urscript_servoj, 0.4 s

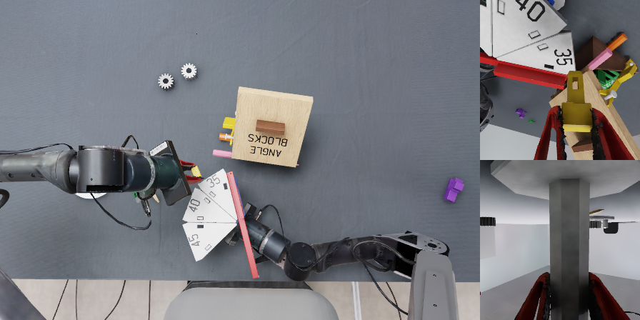R joints -19 151 -50 65 47 56, 266 68 79, 50 80 -33, -85 53 0, 24. L joints -46 135 -45 1 63 156, 340 99 261, 6 -46 -89, 92 36 -12, 21. Camera 279 0 995, 11 1 -99, -2 -100 -1
servoj([-0.3402, 2.6279, -0.8646, 1.1398, 0.8202, 0.9733]) # right
rq_move(193) # right
servoj([-0.8054, 2.3575, -0.7882, 0.0181, 1.0976, 2.7142]) # left
rq_move(200) # left

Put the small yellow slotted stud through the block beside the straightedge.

servoj([-0.3432, 2.6259, -0.8642, 1.1408, 0.8252, 0.9725]) # right
rq_move(255) # right
servoj([-0.7201, 2.4518, -0.7173, 0.2348, 1.1059, 2.6465]) # left
rq_move(255) # left
